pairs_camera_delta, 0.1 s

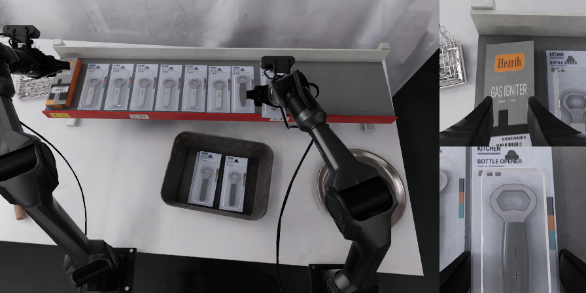R 151 -140 834, 2 -8 100, 100 2 -2, 68. L -469 -220 830, 4 -17 99, 100 2 -4, 27. Camera 881, -1 -40 -92

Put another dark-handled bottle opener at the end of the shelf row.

R: position x=-3 y=-16 z=+17 rotation rx=-1.2 ry=+0.5 rz=+0.0 grip=-6 | L: position x=+0 y=+0 z=+0 grip=-1
